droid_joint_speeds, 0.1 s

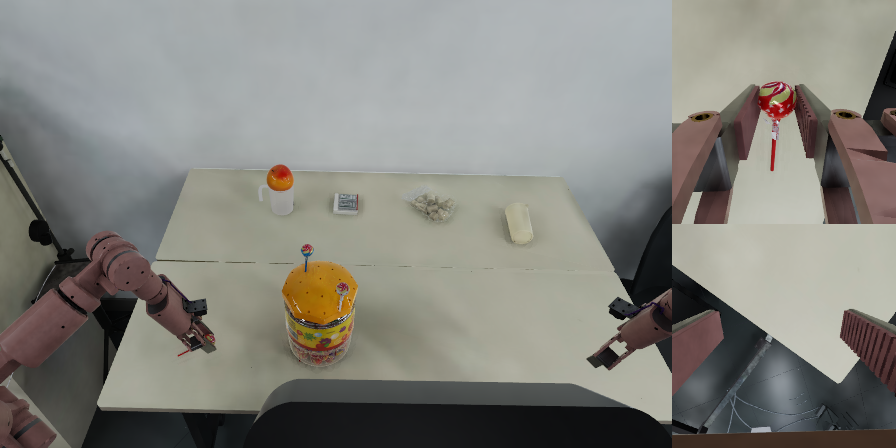R joints -73 54 122 -128 56 136 -15, 386 -444 215, 28 1 -96, 61 -78 17, 81. L joints -113 -77 112 -98 -38 91 29, 468 300 81, 11 -31 -95, -95 -32 -1, 26. Camera -80 49 935, 73 -1 -68, 1 -100 2

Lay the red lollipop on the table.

[0.00, 0.00, 0.00, 0.00, 0.00, 0.00, 0.00, 0.00, 0.01, 0.01, -0.03, 0.03, -0.04, -0.02, 0.06, 0.86]
